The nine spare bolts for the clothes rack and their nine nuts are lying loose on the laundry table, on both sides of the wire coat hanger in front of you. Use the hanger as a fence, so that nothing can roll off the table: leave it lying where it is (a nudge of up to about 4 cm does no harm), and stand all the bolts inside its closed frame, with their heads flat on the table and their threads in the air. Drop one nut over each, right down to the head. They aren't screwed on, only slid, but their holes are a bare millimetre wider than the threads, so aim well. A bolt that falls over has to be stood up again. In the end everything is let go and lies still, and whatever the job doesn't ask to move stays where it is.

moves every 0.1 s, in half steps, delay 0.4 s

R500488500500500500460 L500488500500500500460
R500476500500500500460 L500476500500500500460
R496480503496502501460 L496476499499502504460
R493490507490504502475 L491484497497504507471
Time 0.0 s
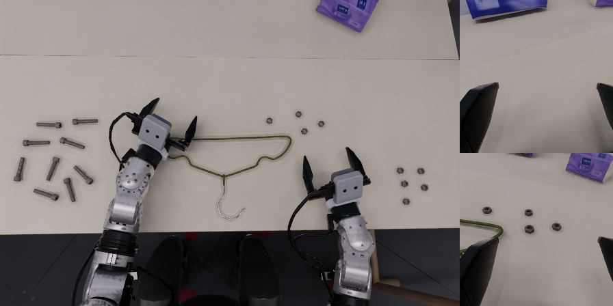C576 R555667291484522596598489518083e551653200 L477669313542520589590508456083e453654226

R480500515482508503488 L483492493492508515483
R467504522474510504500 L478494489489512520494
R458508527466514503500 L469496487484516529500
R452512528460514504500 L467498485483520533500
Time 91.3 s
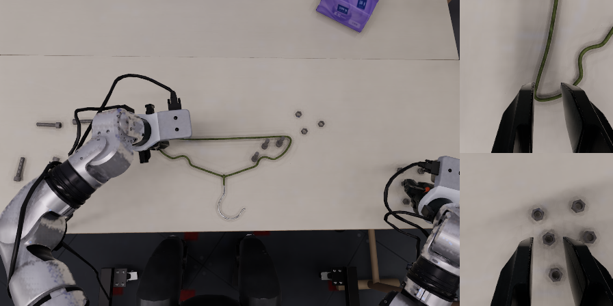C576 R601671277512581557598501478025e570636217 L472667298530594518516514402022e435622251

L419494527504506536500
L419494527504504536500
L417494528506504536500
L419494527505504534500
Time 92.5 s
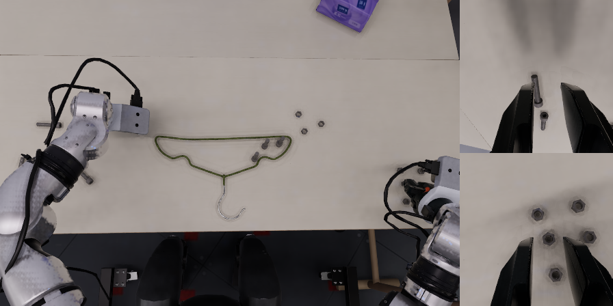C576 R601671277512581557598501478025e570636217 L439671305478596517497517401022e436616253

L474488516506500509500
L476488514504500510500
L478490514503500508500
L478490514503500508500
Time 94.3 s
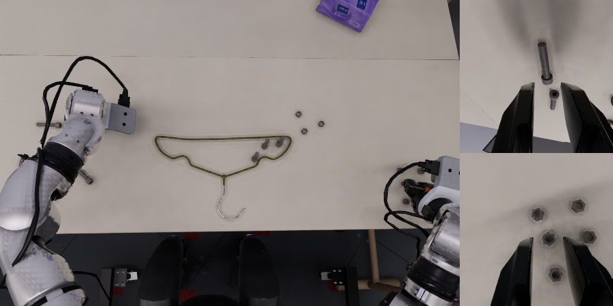C576 R601671277512581557598501478025e570636217 L430671307464592518492517402022e437617254

L499494504
L501494504
L501494504
L501494504
L499494504
L499494504
L499496504
L501496504
L501496504
L501496504
L501496504
L501496504
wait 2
L503508504
L505516507
L508524509
L505526507
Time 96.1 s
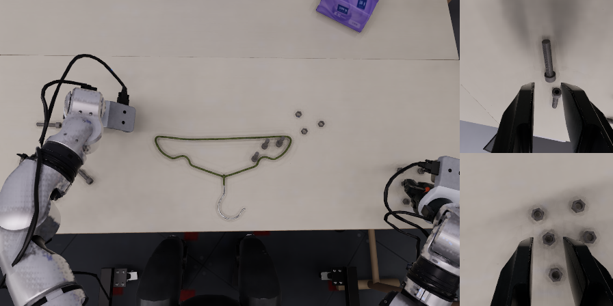C576 R601671277512581557598501478025e570636217 L430670308464591519492518402022e437616254

L500532502
L495538497
L493536493
L493530495
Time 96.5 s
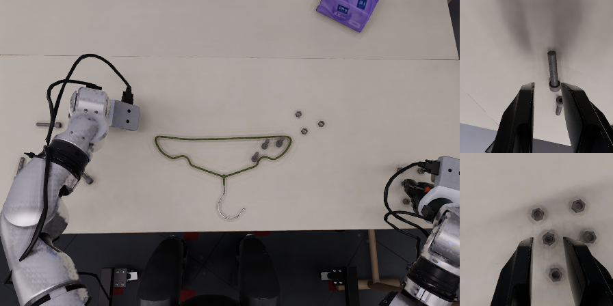C576 R601671277512581557598501478025e570636217 L432673310465592520492518402022e440618255

L493518495
L495512493
L495508493
L497508492
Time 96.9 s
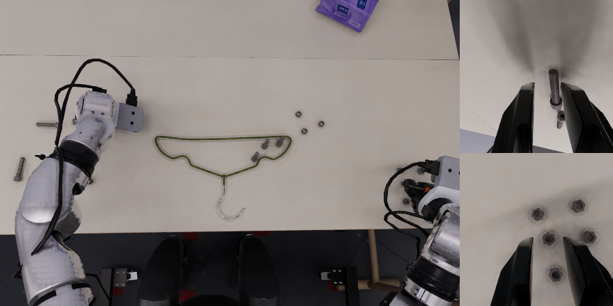C576 R601671277512581557598501478025e570636217 L432677311465591521492519402022e443621256

L497508492498500500478
L497508492498500500478
L497506492498498500490
L497506492498498500493
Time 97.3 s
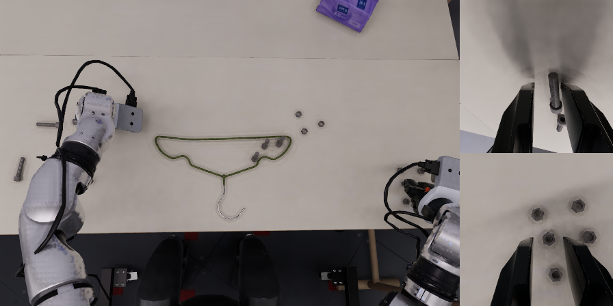C576 R601671277512581557598501478025e570636217 L431678311465591521492519402022e443621256

L497506492498498500493
L499508494496500501493
L497482494
L497458492
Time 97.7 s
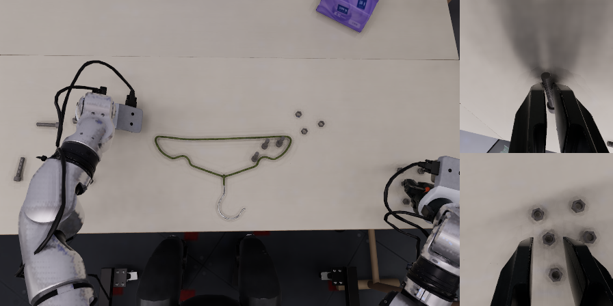C576 R601671277512581557598501478025e570636217 L431678311465591521492519402008e443621256

L499464494
L504486497
L504500497
hold
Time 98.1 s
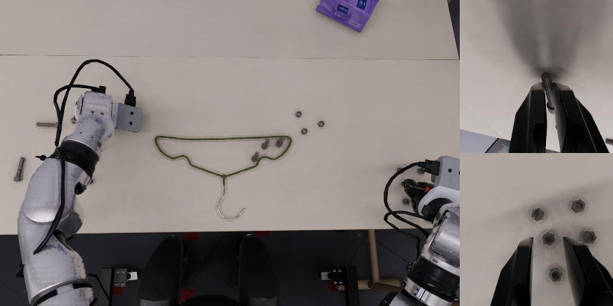C576 R601671277512581557598501478025e570636217 L431677310464591520493518402008e443621256

hold
hold
L514492496503498493493
L527486494506498485493
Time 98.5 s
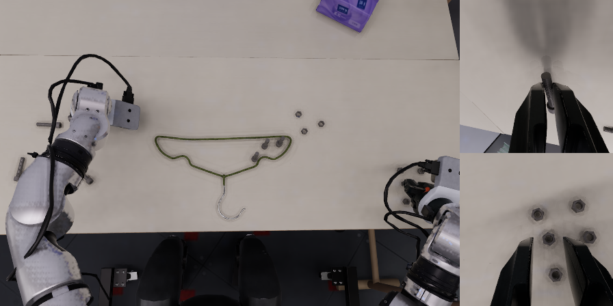C576 R601671277512581557598501478025e570636217 L431673310465592519492518402008e440618256

L549480490509494470493
L566482485510494462493
L576482484511492456493
L581482485513494455493
L581484487513492455493
L581486487513492455493
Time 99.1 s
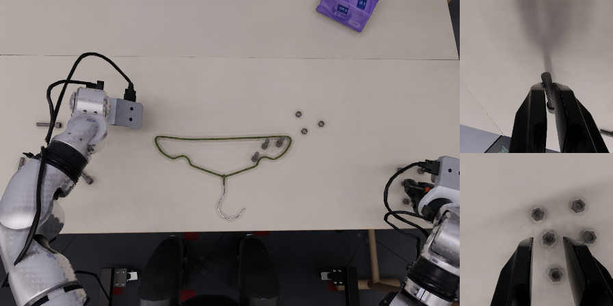C576 R601671277512581557598501478025e570636217 L435670309472593523496523403008e437617254

L579486489515492453493
L577484490515492455493
L577482490515492455493
L579480489515492455493
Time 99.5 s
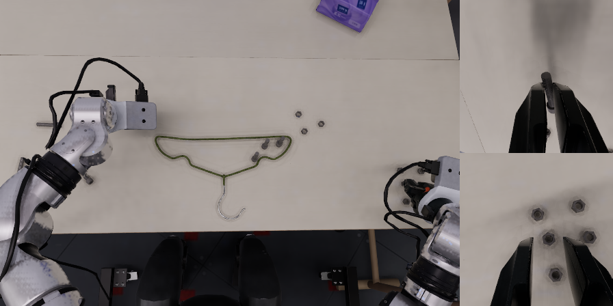C576 R601671277512581557598501478025e570636217 L448668306495596529506529404008e433617251

L579482489515494453493
L579480489515494453493
L577480490517492455493
L577480490517492455493
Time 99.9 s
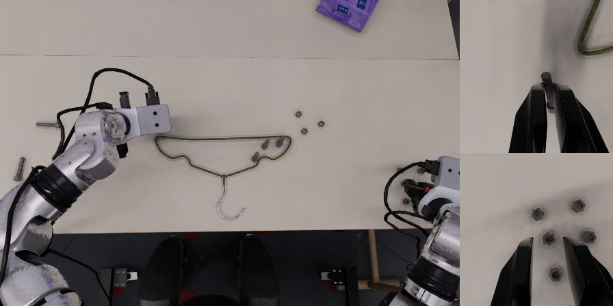C576 R601671277512581557598501478025e570636217 L460667304517592536520533408008e432621248

L575482490517492455493
L574480492515492455493
L573480490517494455493
L573480490517494455493
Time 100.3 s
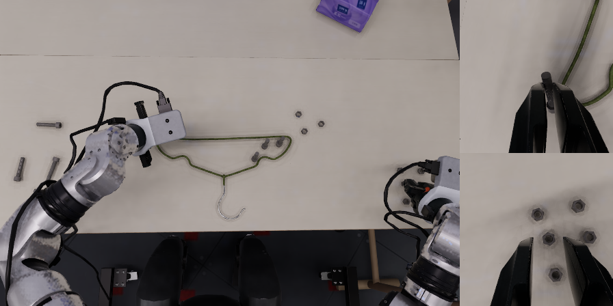C576 R601671277512581557598501478025e570636217 L474666301538581544532533411008e432629245

L573486488517494455493
L575490488517494455493
L569494487516494459493
L557498491515494465493
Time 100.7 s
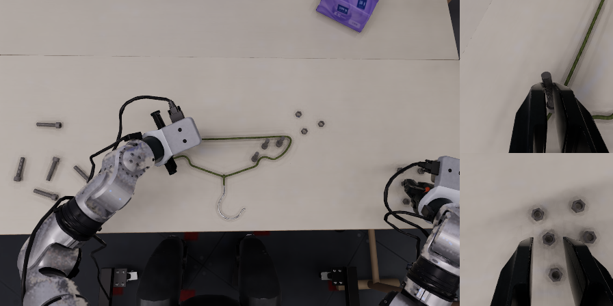C576 R601671277512581557598501478025e570636217 L486665300553566553545531416008e436638240

L545498493512496472493
L529500491507500483493
L526500488506500485493
L526502488506500485493
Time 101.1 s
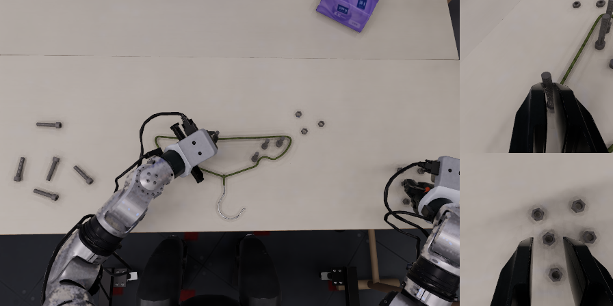C576 R601671277512581557598501478025e570636217 L498665298565546560556524421008e442646234

L528504485503500483493
L524502488504500485493
L520502489502500489493
L518504487503502491493
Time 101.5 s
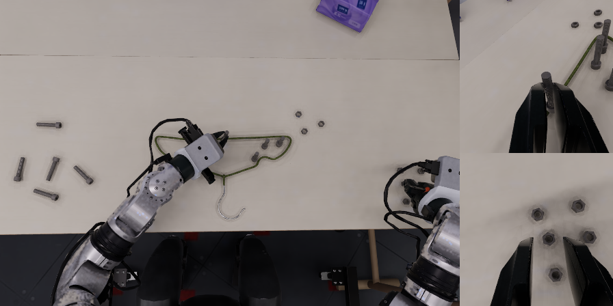C576 R601671277512581557598501478025e570636217 L503665298568536564560522423008e445649231

L518508487501502492493
L518510487502502489493
L516508487501500492493
L510504488501502494493
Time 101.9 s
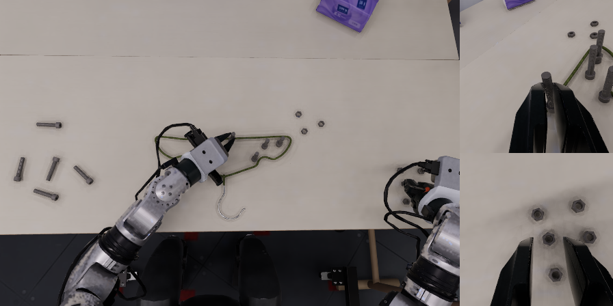C576 R601671277512581557598501478025e570636217 L506666297569530565562520424008e448651230

L508500489
L508500489
L508500487
L508500487
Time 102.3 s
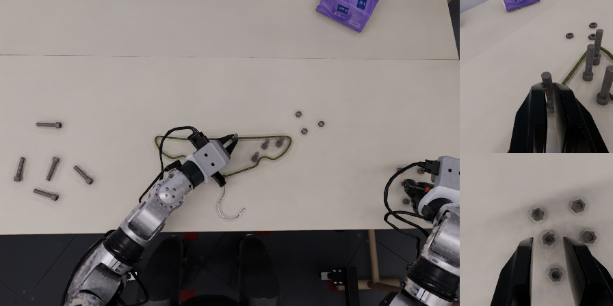C576 R601671277512581557598501478025e570636217 L507667297570528566563520425008e449652229

L508498489
L508498489
L508498489
L508498489
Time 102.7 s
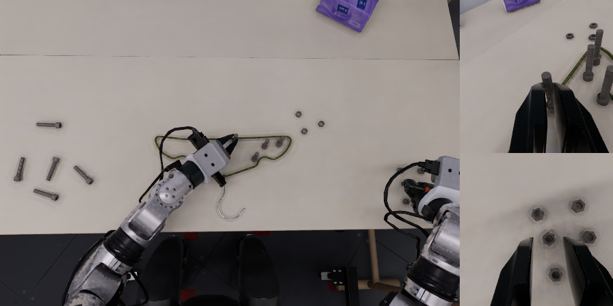C576 R601671277512581557598501478025e570636217 L507668297570527566563520425007e449652229

L508498489
L508498489
L509496491
L507496493
L505496495
L503498495
L504498497
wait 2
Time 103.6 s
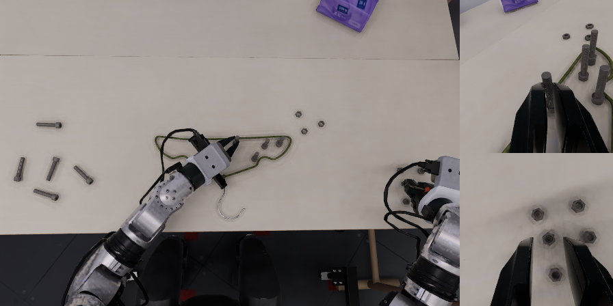C576 R601671277512581557598501478025e570636217 L508668296571527565563519424007e449652228

L500506500
L500512500
L498518502
L500518500
L500518498
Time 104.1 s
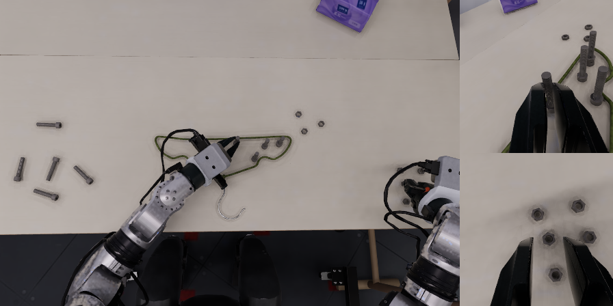C576 R601671277512581557598501478025e570636217 L508667296571526565562519424007e449652228

L502514498
L500514498
L500510500
L500506498
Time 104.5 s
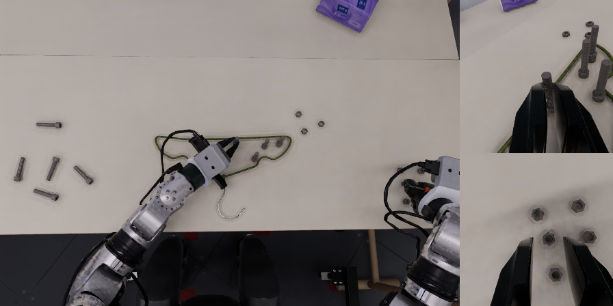C576 R601671277512581557598501478025e570636217 L508670296571526565563518424007e449652228

L500508498
L500506498
L500506498
L498506498
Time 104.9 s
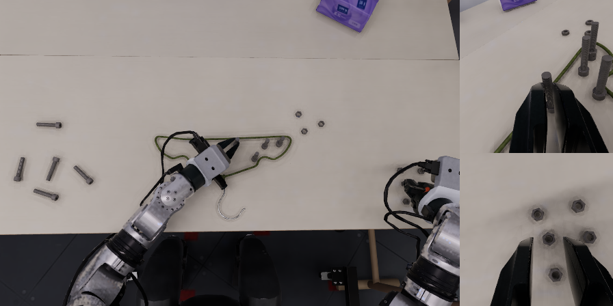C576 R601671277512581557598501478025e570636217 L508671296571525565563519424007e450652228

L498506498
L498506498
L498506498
L498506498
L498506498
L498506498
L498506498
L500506498
L500506498
L500506498
L498506500
L498506500
L500506498
L498506500
L500506498
L500506498
L498506500
L498506500
L498506500
L498506498498498500515
L500506498498498500515
L500502500498498500512
L505490503
L505490503
L505486503
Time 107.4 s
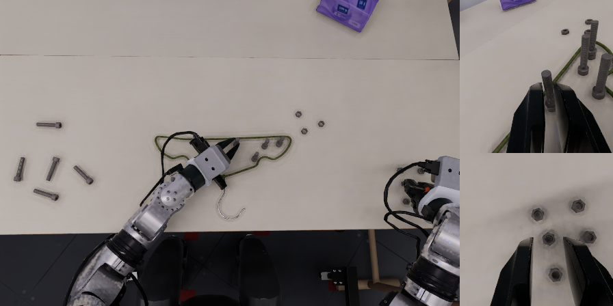C576 R601671277512581557598501478025e570636217 L508672296571526565563518424015e450652228

L505486503
L507462503
L507438503
L498436502506504501500
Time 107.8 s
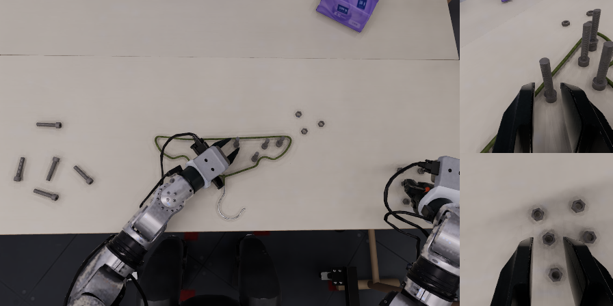C576 R601671277512581557598501478025e570636217 L507673296570528565563518424021e450652227

L490446504507506503500
L480466501509512509500
L473476498512518514500
L459482496516524522500
L455482495518528523500
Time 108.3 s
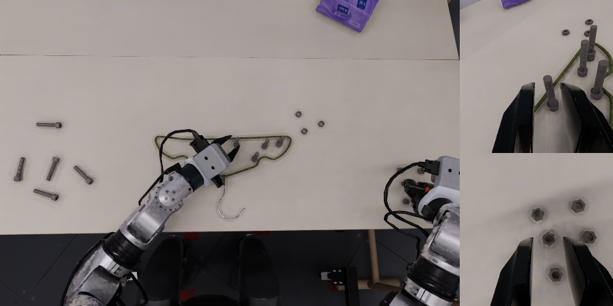C576 R601671277512581557598501478025e570636217 L507668295570530565562520424021e448651228

L451482496518528525500
L451482496518528525500
L447484496519528527500
L445486497519530527500
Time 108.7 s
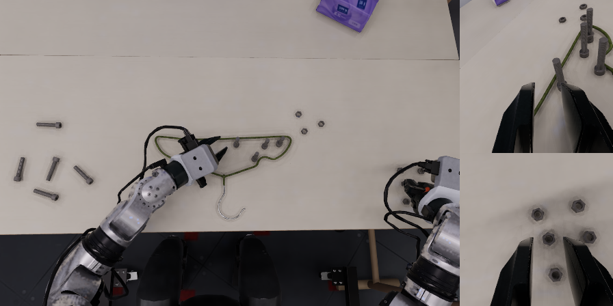C576 R601671277512581557598501478025e570636217 L500667294573537558550530418021e440648229

L443490497519528529500
L443490499519528529500
L443488499519528529500
L441488499519528529500
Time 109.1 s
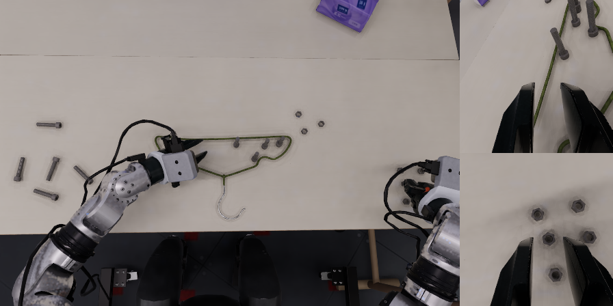C576 R601671277512581557598501478025e570636217 L490667292575546547528543414021e432641230

L441486501521530529500
L439486502521530529500
L439486502519530529500
L439486502519528529500
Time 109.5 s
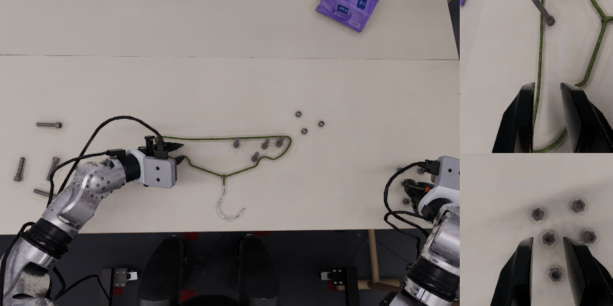C576 R601671277512581557598501478025e570636217 L480668290572558538503553415021e426635230

L439486502519528529500
L437490500519528529500
L437490500519528531500
L437492500519528531500
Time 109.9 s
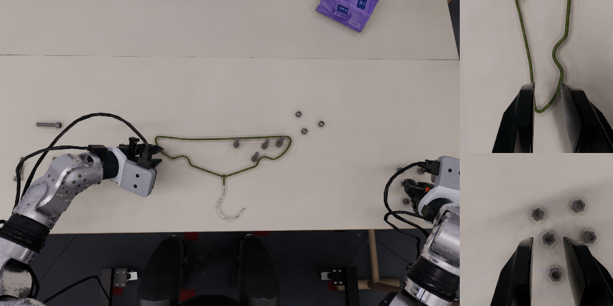C576 R601671277512581557598501478025e570636217 L469669288567568530476558422021e423629231

L437492500517530532500
L437492500517530530500
L435492498517528532500
L435492496517528532500
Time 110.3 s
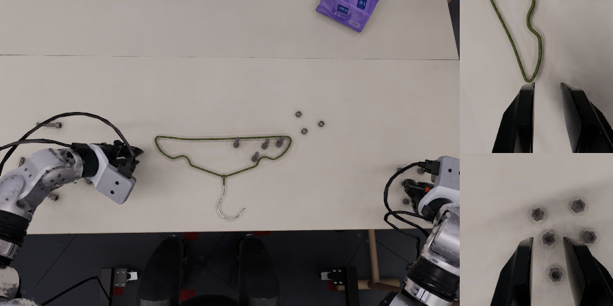C576 R601671277512581557598501478025e570636217 L459669287557578526452557433021e421624232

L435490498517528532500
L435488500519528531500
L433490499517528532500
L433490501517528532500
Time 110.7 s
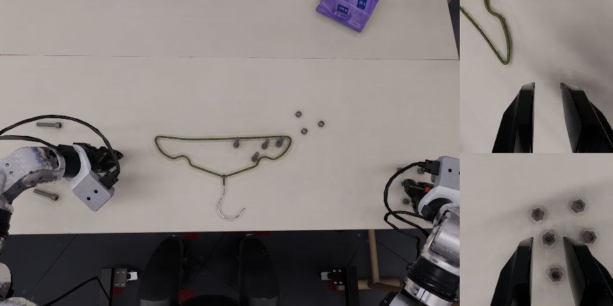C576 R601671277512581557598501478025e570636217 L449670285545586522431550448021e420620233

L433492499515526532500
L431490499518526534500
L431490499518528534500
L435492498518528534500
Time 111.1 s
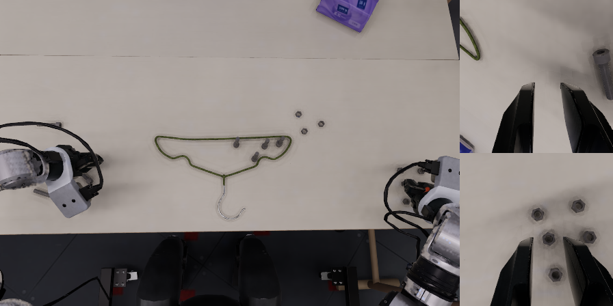C576 R601671277512581557598501478025e570636217 L438670284533592523414539467021e419617232

L454490505514518522500
L461488506513516518500
L463488508513514518500
L456490503511514520500
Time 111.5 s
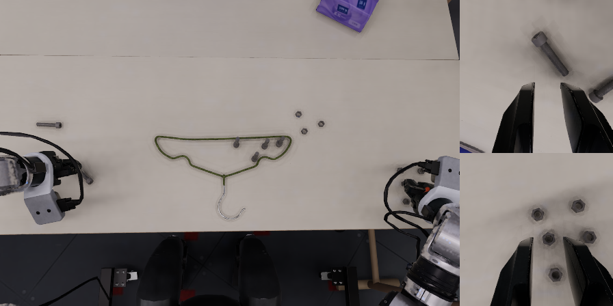C576 R601671277512581557598501478025e570636217 L427671281519595525404523485021e418613230

L470490505508510513500
L473490506508508511500
L474492504508508511500
L472490504508506513500
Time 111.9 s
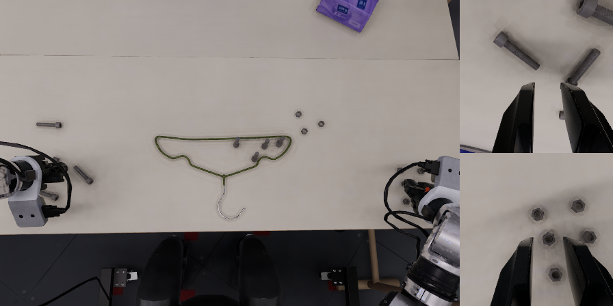C576 R601671277512581557598501478025e570636217 L421671281511595529401512497021e417611228

L475488506508506511500
L481488507505504507500
L481492505505504507500
L478498503506502509500
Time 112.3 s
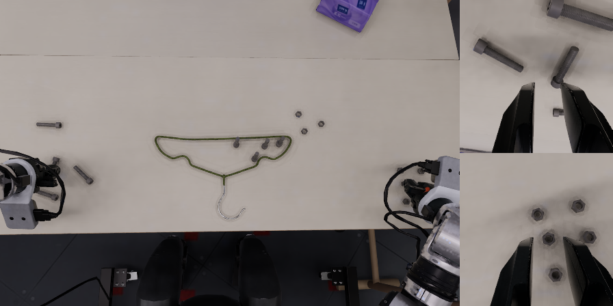C576 R601671277512581557598501478025e570636217 L417672280507595531400506504021e417609227

L481496505507502507500
L485492506505500505500
L489488508
L491488506
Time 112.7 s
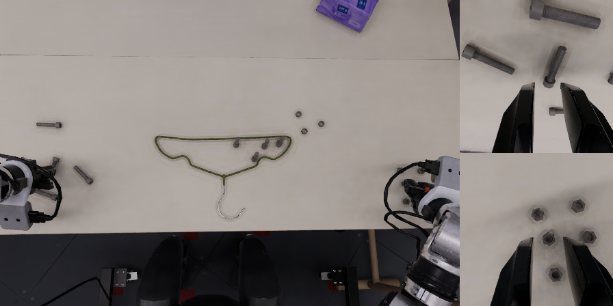C576 R601671277512581557598501478025e570636217 L415672280504594533400502508021e416609226

L491488506
L491488506
L489488506
L489488506
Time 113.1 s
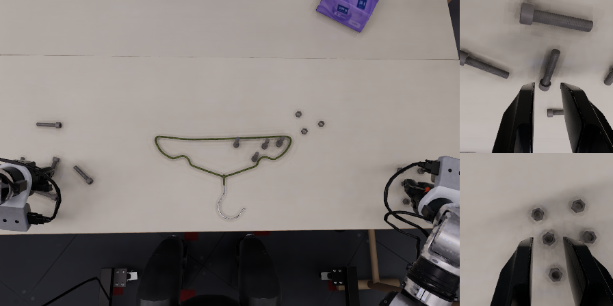C576 R601671277512581557598501478025e570636217 L414673280503594534400500509021e416609226

L489488506
L489488506
L491488506
L491488506
L489488508
L489488506
L489488506
L489490506
L489490506
L489490506
L491488506
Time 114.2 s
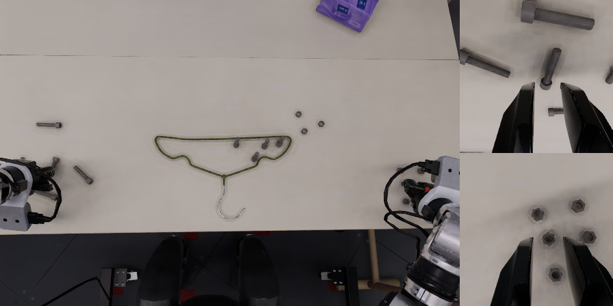C576 R601671277512581557598501478025e570636217 L415673280503594534400500510021e416609226

L491488506
L493490505
L493490505
L493490505
L493490505
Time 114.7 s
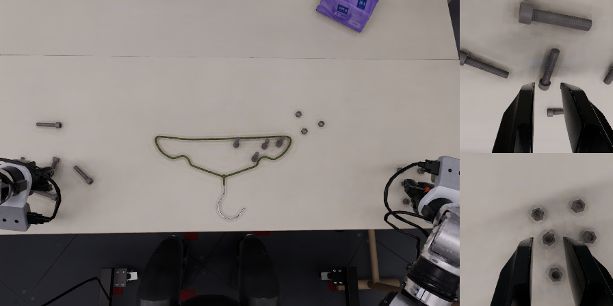C576 R601671277512581557598501478025e570636217 L414673280503594534400499509021e416608226

L493490505
L493490505
L488502500
L487518494
L489530496
L495536497
L495532497
L496524501
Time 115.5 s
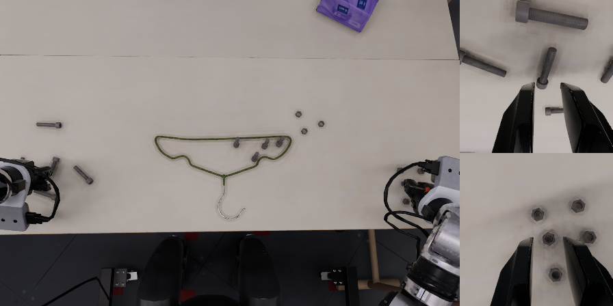C576 R601671277512581557598501478025e570636217 L413673280502594535400499509021e416609226

L494512501e501498508
L496506503e501494506
L497504496
L499506496
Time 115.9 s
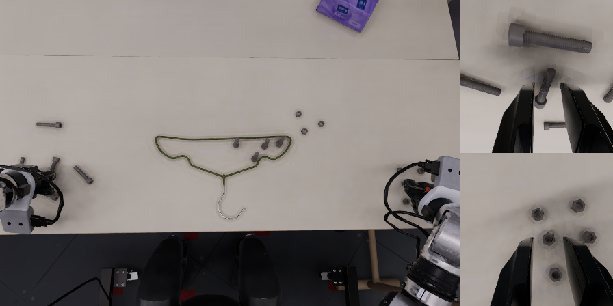C576 R601671277512581557598501478025e570636217 L413678279502594535400499508021e416612225

L500502500500500498479
L500500498500500500479
L502502498500500500491
L500502498500500500493
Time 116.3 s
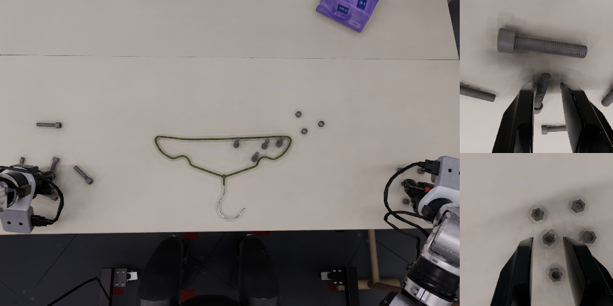C576 R601671277512581557598501478025e570636217 L412679279501594535400498509021e416612226

L502502500500500498493
L502502498500500498493
L502478498
L502454500
